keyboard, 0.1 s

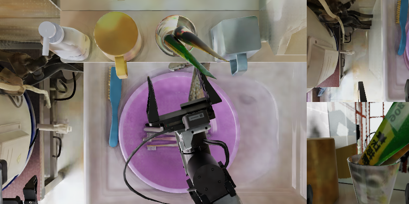R 27 793 37, -27 -25 93, 96 2 28, 91. L -293 821 -163, 1 88 48, 100 -1 0, 98. Camera 1137, -2 100 -1, 100 2 0

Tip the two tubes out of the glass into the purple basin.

R> a1 r2 w8 i2 e2 j1 x1
